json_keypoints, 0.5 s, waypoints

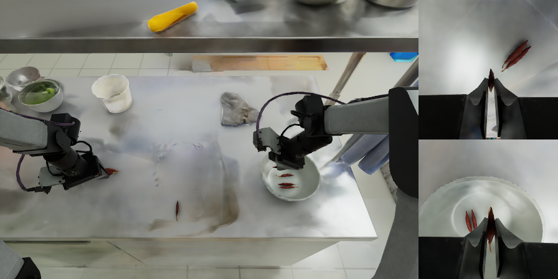R 380 -213 76, 7 46 -89, 100 -5 5, 9. L 326 325 54, 9 2 -100, 87 48 9, 8. Camera 23 -28 700, 58 4 -82, 7 -100 -1
{"right": {"points": [371.4, -268.0, 182.6, 365.7, -212.3, 75.4, 394.4, -213.8, 77.0]}, "left": {"points": [314.8, 323.0, 173.4, 337.8, 331.6, 55.1, 313.5, 318.2, 52.7]}}

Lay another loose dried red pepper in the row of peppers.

{"right": {"points": [285.4, -103.7, 219.7, 308.4, -54.7, 111.8, 329.0, -71.7, 111.7]}, "left": {"points": [314.8, 323.0, 173.4, 336.9, 331.1, 55.0, 314.4, 318.7, 52.8]}}
